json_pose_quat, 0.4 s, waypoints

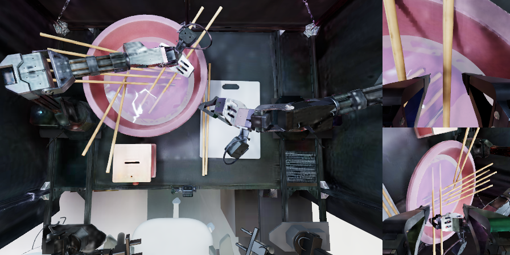R -21 -58 312, 18 73 -65, 17 63 76, 51. L 204 26 119, 30 -26 -92, -63 -77 1, 38. Camera -123 -1 862, 9 -2 -100, 0 -100 2
{"right": {"position": [-0.021, -0.058, 0.312], "rotation": [0.048, 0.117, 0.902, 0.413], "gripper": 0.051}, "left": {"position": [0.204, 0.026, 0.119], "rotation": [0.074, 0.923, -0.327, 0.188], "gripper": 0.038}}

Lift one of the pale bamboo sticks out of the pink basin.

{"right": {"rotation": [0.048, 0.117, 0.902, 0.412], "gripper": 0.050}, "left": {"position": [0.204, 0.030, 0.107], "rotation": [0.064, 0.925, -0.328, 0.180]}}
